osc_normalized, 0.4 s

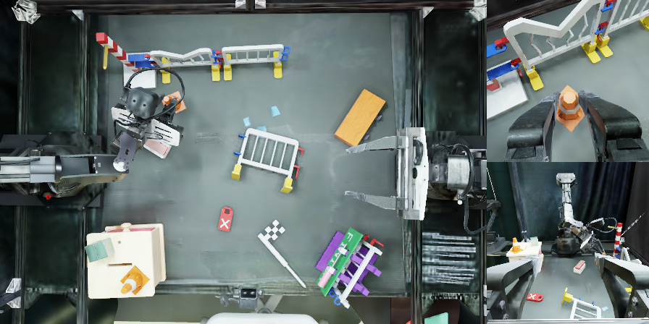R 2 -177 304, 2 100 3, 100 -2 -2, 63. L 165 187 112, 74 -28 -61, -36 -93 0, 18. Camera 8 -8 853, 2 3 -100, 0 -100 -3

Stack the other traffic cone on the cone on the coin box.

[0.000, 0.000, 0.000, 0.000, 0.000, 0.000, -1.00, -0.215, -0.138, 0.110, -0.016, -0.028, -0.156, 1.00]
